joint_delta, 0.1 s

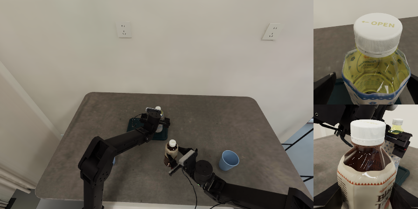R joints 51 74 23 44 10 0, 271 -23 172, 74 65 -17, 65 -76 0, 51. L joints -32 112 74 10 -19 -9, 501 57 138, 87 -17 -47, -19 -98 -1, 88. Camera -57 40 840, 68 2 -73, 4 -100 0

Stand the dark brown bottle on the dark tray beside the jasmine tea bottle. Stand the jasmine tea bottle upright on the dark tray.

R500500500500500500461 L499498499498499500501
